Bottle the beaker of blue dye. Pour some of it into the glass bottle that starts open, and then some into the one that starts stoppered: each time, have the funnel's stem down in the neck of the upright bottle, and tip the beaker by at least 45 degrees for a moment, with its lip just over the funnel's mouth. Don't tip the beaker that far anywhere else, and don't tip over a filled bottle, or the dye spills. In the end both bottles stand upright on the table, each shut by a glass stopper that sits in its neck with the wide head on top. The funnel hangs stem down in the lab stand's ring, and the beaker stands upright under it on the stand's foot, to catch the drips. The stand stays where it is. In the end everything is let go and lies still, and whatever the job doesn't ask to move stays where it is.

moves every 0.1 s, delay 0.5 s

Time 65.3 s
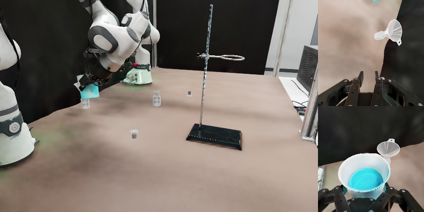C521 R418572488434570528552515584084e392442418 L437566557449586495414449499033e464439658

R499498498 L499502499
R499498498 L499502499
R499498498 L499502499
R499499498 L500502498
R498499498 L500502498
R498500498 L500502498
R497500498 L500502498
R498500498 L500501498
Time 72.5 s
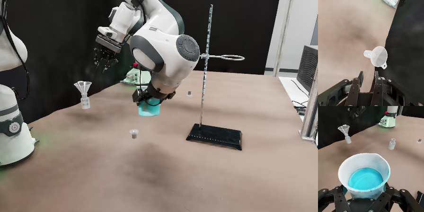C521 R494573441469565569593505536084e420455394 L421558528450587497413450498033e467441634

R591495465509523497490 L499508495
R596493476509522497490 L501505496
R599492484509522497490 L501504496
R593495502507520496490 L501505496
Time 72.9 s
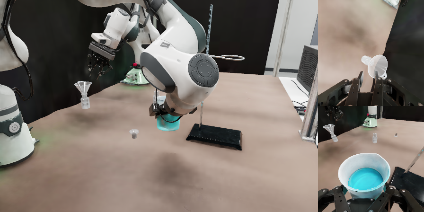C521 R516578420487560579599502515084e429466383 L415566522450587499414450497033e469444622

R586498519506518496490 L501505497
R569501541504513496490 L500505497
R555501556503509497490 L500504498
R542500563502506497490 L500503499
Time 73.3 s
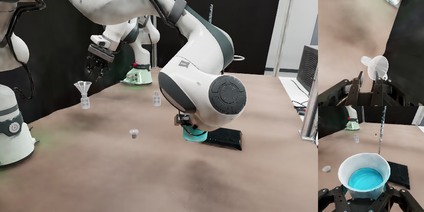C521 R536580411502556583600502497084e436477378 L415567521450586499414450497033e469445620

R535499563502505496490
R529497555502505496490
R526497548502505496490
R522498533503505497490
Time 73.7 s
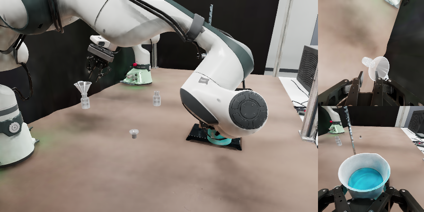C521 R558585418514552584598502483084e445491380 L415568521452587498413452498033e469445620

R520499522503505497490
R518498511503505497490
R517496504503505496490
R515498501502505496490
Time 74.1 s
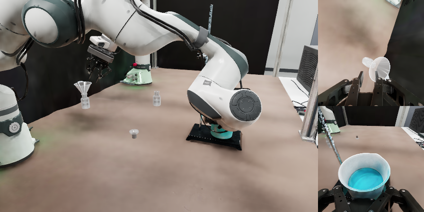C521 R563590435514553584599501483084e449496386 L415568520452588498412452498033e469445619

R512500501501505497490
R511500501501504497490
R510500501501504497490
R510500501501504497490
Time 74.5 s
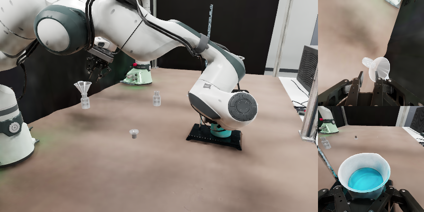C521 R566593443514552584598502483084e451500390 L415568520452588498412452498033e469445619

R509500501500504497490
R509500501500504497490
R509500501500504497490
R508500501500503497490
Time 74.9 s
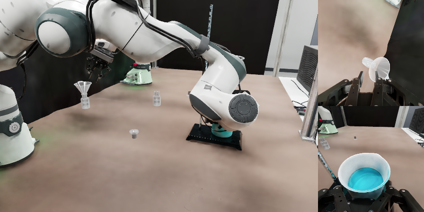C521 R567593443515551585598501482084e451501390 L415568520452588498412452498033e469445619

R505500500500502497490
R502499499
R500499499
hold
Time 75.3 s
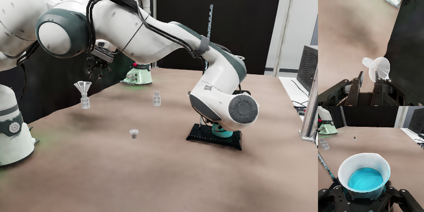C521 R567593443516551585598501481084e452501390 L415568520452588498412452498033e469445619

hold
R498499499
R498499499
R498500499
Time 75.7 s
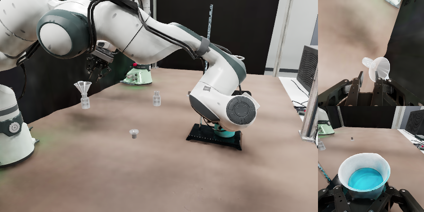C521 R569593443519550585598500478084e452502390 L415568520452588498412452498033e469445619

R498500499
R498500499
R498500499
R498500499499500501514 L498504501
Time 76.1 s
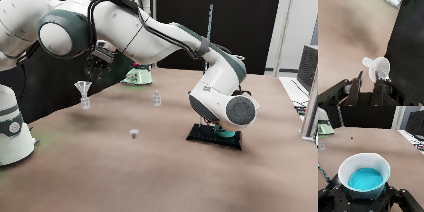C521 R569593443519549585598499479084e452502390 L415568520452588498412452498033e469445619

R498500499 L495509502
R498500499 L492516503499499500500
R498499499 L488522503
R498495501 L486526501
R500493502 L484528499
R493492499 L486524498
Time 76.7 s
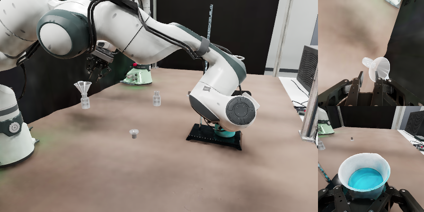C521 R569593443519549585598499479085e452502390 L415568520452588498412452498033e469445619

R486492495501498502500 L488519497
R484494486 L491511497
R485495478 L493505496
R488495470501500502500 L494502496
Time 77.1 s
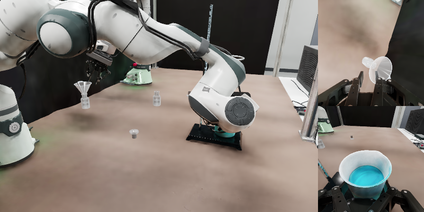C521 R569594443519551584598499478088e452501391 L413573521452588498412452498033e468446617

R491496466 L495501495
R493492465499506506500 L494501495
R493487466497510511500 L495501496
R490484471495515516500 L495501497499499502466
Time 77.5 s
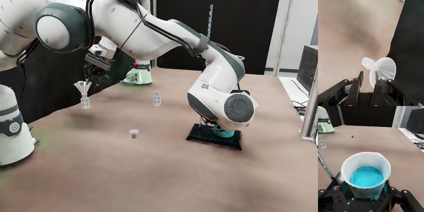C521 R567593441519552584598499479088e451499390 L411578522453588498412453498033e468448613

R488481476493518519500 L497501498500500502466
R480483484492519520475 L498501499500500502468
R472486490492519521475 L500500499499501501486
R463491499491518521477
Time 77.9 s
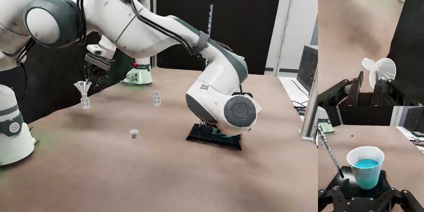C521 R565592430520553582597502475088e449495387 L410578521453588497412453498033e468448613

R457494505491518521494
R453496510491518521500
R451497512491518521500
R450497512491518521500 L504496503501500500497
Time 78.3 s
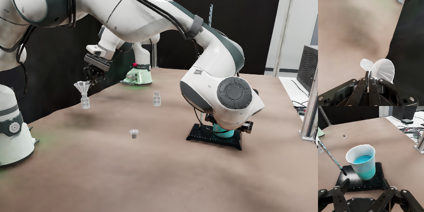C521 R563587422525562575589515458079e445485388 L409578521452587496413451497003e468448612

R450498511491518521500 L506493504503500500497
R450498510490518521500 L507485504503500502497
R451497510490517521500 L507478504504500504497
R452496511490517520500 L506468503503500504497
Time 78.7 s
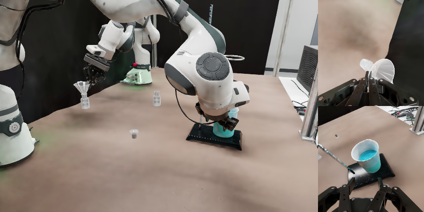C521 R551585423525573564573529438064e437471395 L409578521451587496413451498003e468448612

R453496511490517520500 L505460504502501503497
R454496511490517520500 L503454505
R455496511490517520500 L502451507
R456496510490517519500 L502450507501497500497
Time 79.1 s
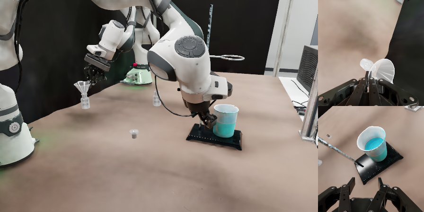C521 R539584425521581554555536425064e429462402 L410578521450587497413450497003e468448612

R456495510490517519500 L502450507501493500497
R456495510490517519500 L512450505500487500497
R456494511491517520500 L521449504499482501497
R456494511491517520500 L542457503499479501497
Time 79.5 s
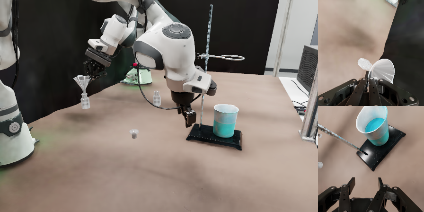C521 R525583429512589544531539413064e421455407 L410569519447585499415447498003e469446616

R457494510490517520500 L559466503499477501497
R457494509490517520500 L574473502499476501497
R458494508489517520500 L580476500499475501497
R459494508489516519500 L580477499498475501497
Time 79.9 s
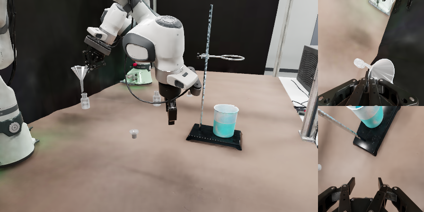C521 R511583432502593535507535407064e414450410 L410555517445584494417445494003e468443624

R460495507489516519500 L578476499498475501497
R464499506489516519500 L576476498498475501497
R468502504488516519500 L575475498498475502497
R474509502489514516500 L574475498498474502497
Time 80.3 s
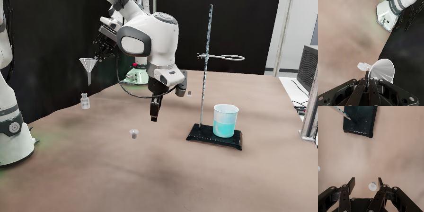C521 R497582436488595530482528406064e409448411 L426545514446581479421442479003e468440635

R478515501490511514500 L574475497498474503497
R484525499492506509500 L573475497499475503497
R489534499493502506500 L573475497498475503497
R497539499494500503500 L572474495498475503497
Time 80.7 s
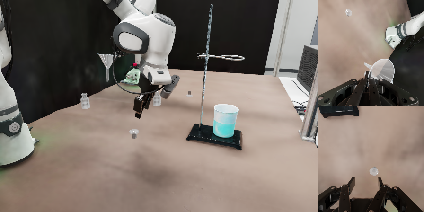C521 R483582440473592527458513410064e406446412 L454538509452579462431439461003e468439642

R503542500495500502500 L572472493498475504497
R507535502496500501500 L571471491497476504497
R509528504 L572471489497476505497
R510518506 L572472487497476505497
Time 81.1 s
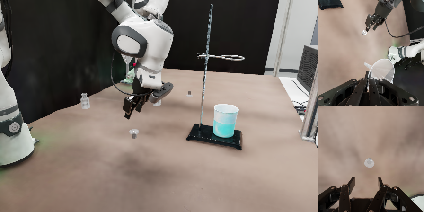C521 R475585440466590525449505414064e407447413 L475533506460577450442437449003e469439644

R510510508 L573474485497476505497
R511506509 L572475481497476505497
R511504509 L572475478497476505497
R511504509 L572473474497476505497
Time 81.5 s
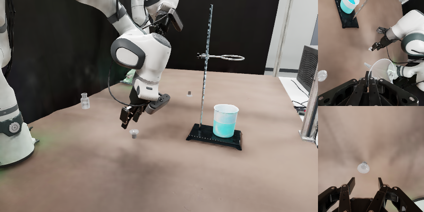C521 R473594438464591522448500415064e411449415 L498527503472574439457434439003e470439645

R511504509 L572471471498476505497
R510504508 L571469469498477504497
R508505506 L571467467498477504497
R506505503 L570467465498477503497
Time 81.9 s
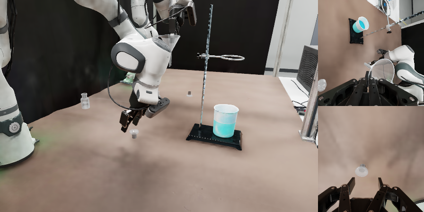C521 R472597438464591521448499415064e413450415 L520519500486570430474429434003e473439643

R503503500 L570466464498477503497
L561470456498479503497
R499498499 L552473449498480503497
R499497499 L532482439498487502497
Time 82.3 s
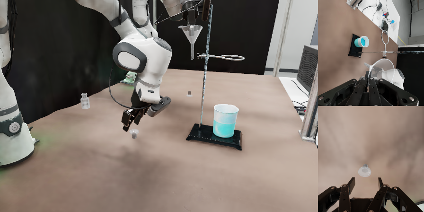C521 R474597440464591521449500414064e414451416 L541510493501567426494426433003e478440636

R498497499 L515489432499492501497
R498497499 L503498431499497500497
R498497499 L498503433
R498497499 L501515448505498501497
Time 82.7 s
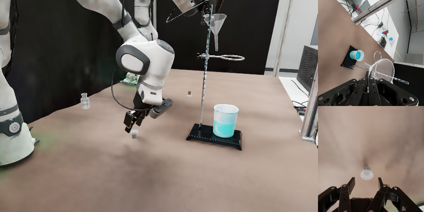C521 R476599440464591521449499414064e416452417 L560501484516565426511424436003e486444627

R498497499 L505525461510498502497
R498497500 L509530474513498502497
R498497500 L511529482513498501497
R498497500 L511522488510497500497
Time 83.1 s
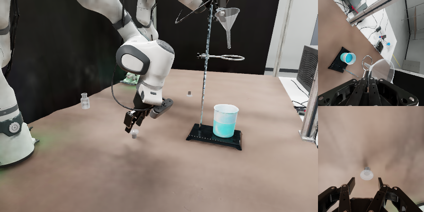C521 R476599440464591521448499414064e416452417 L564498466520564426518423438003e493450615

R497497500 L509515492508497500497
R497498500 L507507496506497499497
R497499500 L506501499504497499497
R497500499 L505497501503497498497
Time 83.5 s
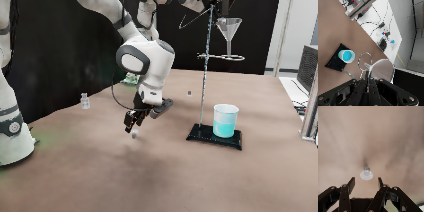C521 R476599440464591521448499414064e416452416 L563507454517570431519429432003e497458604

R498501499 L505497502503497498497
L505498503504497498497
L504498503504497498497
L504498502503497499497
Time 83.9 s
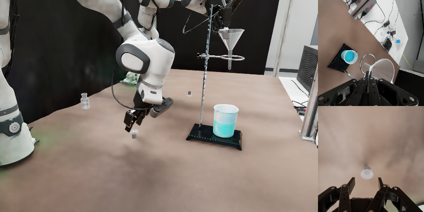C521 R476598440464591521448500414064e416452416 L564512451516574435520433429003e499464599

L502499501
hold
L501502500
hold
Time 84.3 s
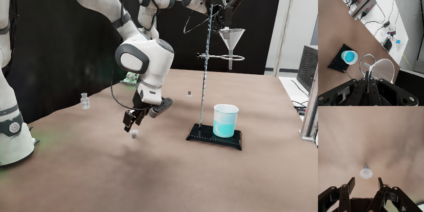C521 R475598440464591521448499414064e415452416 L565512451517575436520434428003e499464598

hold
hold
hold
hold
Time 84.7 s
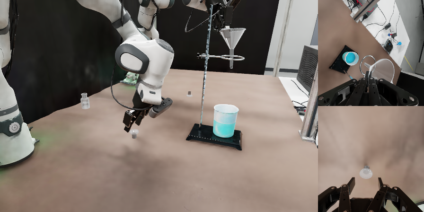C521 R475598440464591521448499414064e415452416 L565511452518576438521435427003e499464598

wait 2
R501505500 L500504499501501500497
R501510499 L500509497502501500497
R502516499 L501517494504501501497
R502521499 L503522490505502501497
R502523499 L504525488506502502497
R503524500 L505525486506502501497
R503519501 L505522486505502501497
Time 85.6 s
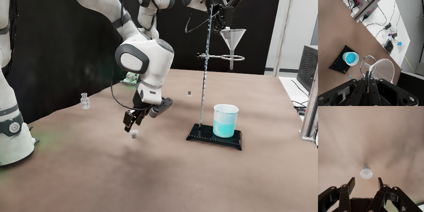C521 R475598440464591521448500414064e416452416 L565512452518576438522436427003e499465597

R503514502 L505518487504501501497
R504510502 L504512489
R505508503 L503507491
R505508503 L502503494
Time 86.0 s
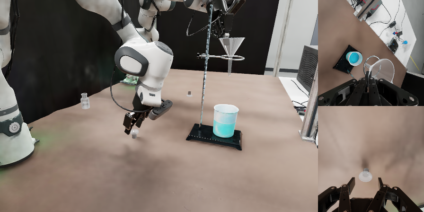C521 R475601439465591521448499415064e417452416 L565519451516581443521441422003e500469595

R505508503 L501500497
R505507502502499501460
R505506501501499501460
R503504501501500500460
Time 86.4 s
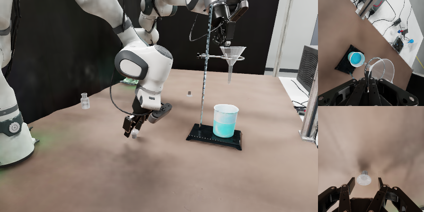C521 R475603439464591520448498415064e418454417 L566525448514583447521445419003e502475590

R501501501500500500460
R499500500500500500462
R498500500500500500462
R498500500500500500462
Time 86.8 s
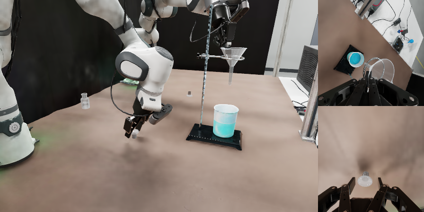C521 R475604440464591521448500414054e419454417 L566525447514583447521445419003e503477589

hold
hold
hold
hold
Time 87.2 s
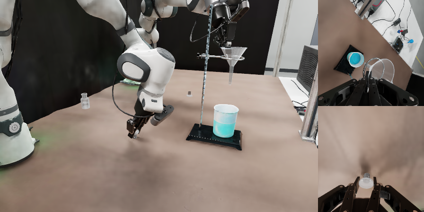C521 R476605440464591522448500414038e420455417 L566525447514583447521445419003e503477589

L500500500500500500514
L500500500500500500512
L500500500500500500512
L500503501
L500503500
L500503500
L500503500
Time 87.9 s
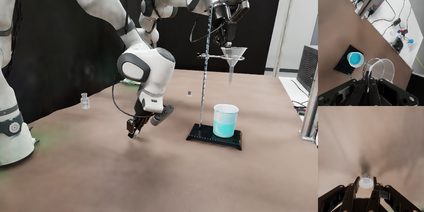C521 R476605440464591522448500414038e420455417 L566525447514583446521444420009e503477589

L500503500
L500503500
L500503500
R498493500 L500503500
R498486500 L500503500
R498466500 L498500506502500500509
R499446500 L497498511503500501509
R499424501 L496489517503500501508
R498410499 L494483523504500501500
R484417508496500499490 L493470529503501501500
R471429519495500499490 L492457533503501500500
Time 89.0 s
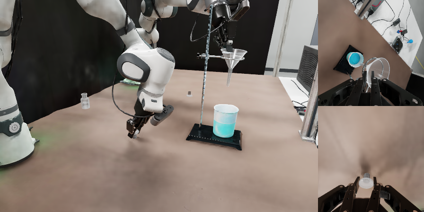C521 R476605440464591522448500414038e419454417 L566524447514583446521444420015e503477589

R456455532495500499490 L497460549505503500526
R447475541494500500490 L502468563506504500526
R443487545494500500490 L509486575507505501524
R446492548496501499490 L511501583508506501510
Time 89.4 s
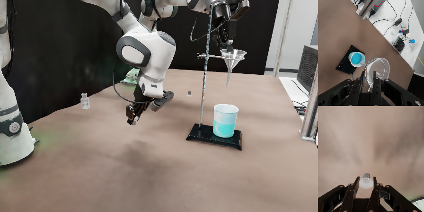C521 R476588444463590525449503414038e411449415 L566524449514585448522447418024e503476590

R449492551497502498490 L505514586508507502500
R450490551498503498490 L497520586508508502500
R451488552498503497490 L486526582507508503500
R452487552499503497490 L478528579506508503500
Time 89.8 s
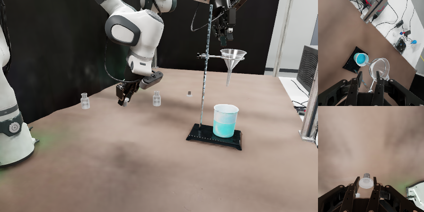C521 R464575455462590524450502414038e396443413 L568516459513587452521451416044e502469596

R452487553499503497490 L472532575504507503500
R452487553499503498490 L469534572504507503500
R452488554499503498490 L468536571503507502500
R453488555499503498490 L468536571503507502500
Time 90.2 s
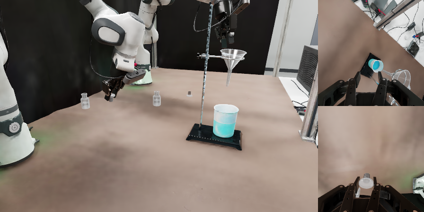C521 R446576472461590521451499413038e389441414 L575522482512592463518461410050e501458607

R453488555500503498490 L470535571503506502500
R453489556500503498490 L471535571504506502500
R456489554500503498490 L473534570504506501500
R460490553 L474534569504506500500
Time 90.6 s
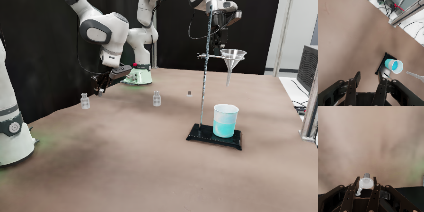C521 R430575489462590521451499413038e383441416 L572535502508596472514471405050e497451616

R468493548 L475534569504506500500
R475497544 L476534570504507499500
R485505536 L478534571505507498500
R491512530 L479534571505507498500
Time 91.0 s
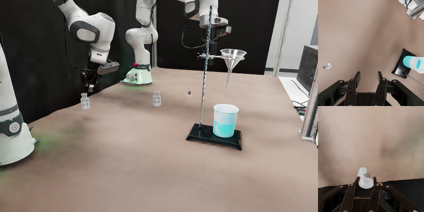C521 R414575505463590521450500413038e380441418 L566550522504598481511480403050e493446624

R497517523500502502490 L479534570505507498500
R499519519500502502490 L479534568505507498500
R501515518 L481532560504506498500
R501511517 L483530553504506499500
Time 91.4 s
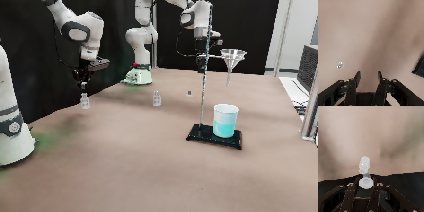C521 R402574515465591521450501413038e378441421 L560565541500599488508488401050e491444629

R501503517 L486527539501505498500
R501497516 L490527528500505498500
R500500500500500500490 L500500500500500500500
L500500500
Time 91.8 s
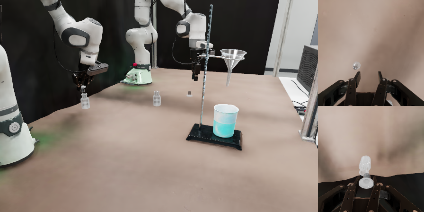C521 R400581518465591520450500414038e382442425 L555579560499600498503498400050e490443632

L502494496
L500495499
L498496500
L498495500
